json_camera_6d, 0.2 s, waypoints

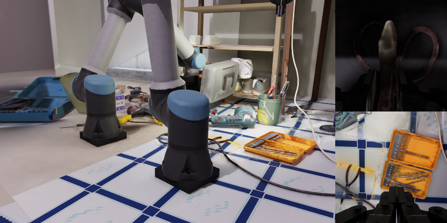R 397 -355 1008, 2 95 31, 86 14 -49, 1. L 131 -47 1591, -1 97 26, -83 -15 54, 19. Camera 414, 0 -97 -26
{"right": {"position": [0.397, -0.355, 1.008], "rotation": [0.510, -0.276, 0.815, 0.860, 0.140, -0.491], "gripper": 0.001}, "left": {"position": [0.131, -0.047, 1.591], "rotation": [-0.564, 0.212, -0.798, -0.826, -0.152, 0.543], "gripper": 0.019}}

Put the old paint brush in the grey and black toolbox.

{"right": {"position": [0.397, -0.356, 1.008], "rotation": [0.510, -0.276, 0.815, 0.860, 0.140, -0.490], "gripper": 0.000}, "left": {"position": [0.129, -0.045, 1.592], "rotation": [-0.563, 0.209, -0.800, -0.827, -0.154, 0.542], "gripper": 0.000}}
